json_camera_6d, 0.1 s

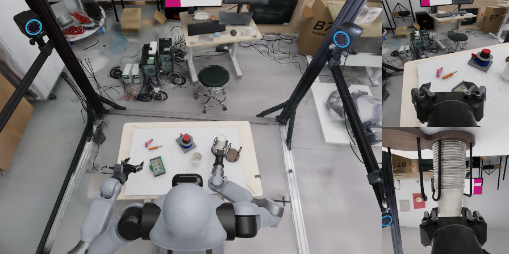R 205 84 1486, 17 -88 45, -99 -14 9, 57. L -332 202 1375, 23 -34 91, 96 22 -16, 90. Camera 1459, 0 -54 -84
{"right": {"position": [0.205, 0.084, 1.486], "rotation": [0.012, 0.461, 0.887, -0.986, -0.142, 0.087], "gripper": 0.057}, "left": {"position": [-0.332, 0.202, 1.375], "rotation": [0.143, -0.915, -0.377, 0.963, 0.216, -0.159], "gripper": 0.090}}

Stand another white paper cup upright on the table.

{"right": {"position": [0.205, 0.082, 1.484], "rotation": [0.013, 0.459, 0.889, -0.986, -0.142, 0.088], "gripper": 0.051}, "left": {"position": [-0.332, 0.202, 1.375], "rotation": [0.143, -0.915, -0.377, 0.963, 0.216, -0.159], "gripper": 0.090}}
